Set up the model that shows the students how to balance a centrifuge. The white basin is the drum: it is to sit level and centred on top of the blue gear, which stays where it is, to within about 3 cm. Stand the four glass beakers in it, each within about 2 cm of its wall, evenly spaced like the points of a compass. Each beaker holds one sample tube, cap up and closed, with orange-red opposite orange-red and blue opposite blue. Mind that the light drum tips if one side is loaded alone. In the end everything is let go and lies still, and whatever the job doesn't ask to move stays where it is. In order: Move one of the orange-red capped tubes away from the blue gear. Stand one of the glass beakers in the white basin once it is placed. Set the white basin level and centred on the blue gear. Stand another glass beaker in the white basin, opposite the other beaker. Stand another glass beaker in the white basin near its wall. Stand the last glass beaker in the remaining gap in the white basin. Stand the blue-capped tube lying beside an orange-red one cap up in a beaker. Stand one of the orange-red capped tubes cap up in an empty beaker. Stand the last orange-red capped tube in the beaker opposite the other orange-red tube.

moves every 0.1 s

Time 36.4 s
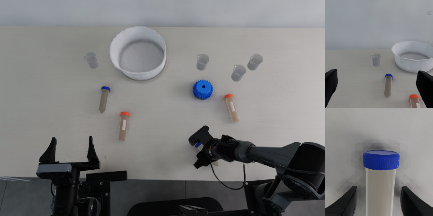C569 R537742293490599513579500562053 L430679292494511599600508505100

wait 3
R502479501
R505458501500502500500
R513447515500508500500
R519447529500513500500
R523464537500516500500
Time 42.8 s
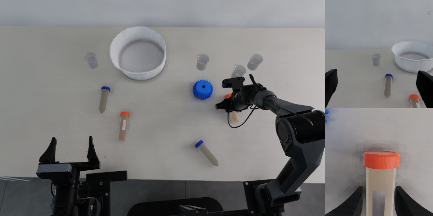C569 R565742340496598518599501515033 L430679292494511599600508505100

R500500500500501500480
R500500500500500500490
R500500500500500500490
R500500500500500500491
R506484497
R511468493
R525471489500498499490
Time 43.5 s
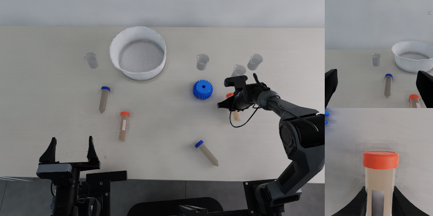C569 R568737340496598518599501515028 L430679292494511599600508505100

R535482487499496499490
R541493486498494499490
R530496489499495500490
R529497490500496500490
R531498490500496500490
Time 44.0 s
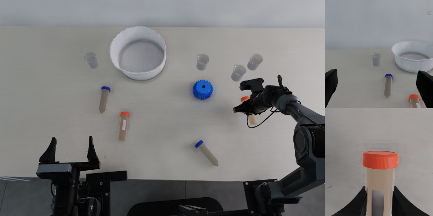C569 R581735334496599516598501519028 L430679292494511599600508505100

R534498491501496500490
R530498493501497500490
R521503496502497500490
R514507499
R509509500
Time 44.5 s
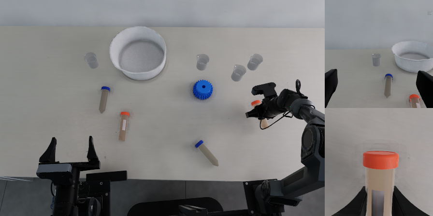C569 R591737331495598517597501522028 L430679292494511599600508505100

R507509500
R506509499
R505508499
R505508499
R505508499
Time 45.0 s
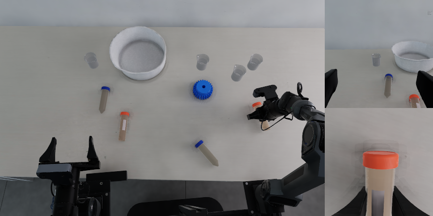C569 R593740331495598517597501523028 L430679292494511599600508505100

R504507500
R503505500
R502502500
hold
hold
